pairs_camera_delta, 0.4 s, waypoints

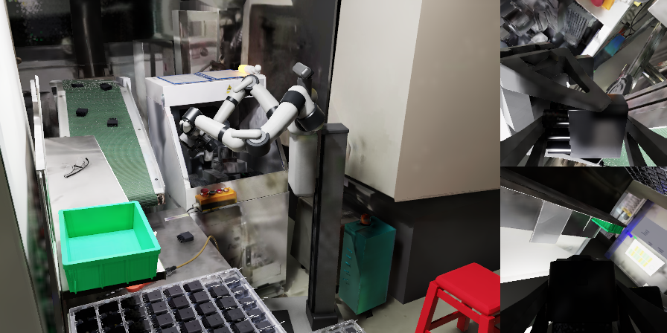R -251 -100 1899, -34 32 -88, 81 58 -10, 49. L -249 -104 1899, -15 36 92, -57 73 -38, 61. Camera 918, 0 -94 -34

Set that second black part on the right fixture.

R: position x=+0 y=+1 z=+0 rotation rx=+0.1 ry=+0.0 rz=-0.5 grip=-8 | L: position x=+1 y=+0 z=-1 rotation rx=-0.1 ry=+0.0 rz=-0.1 grip=+28
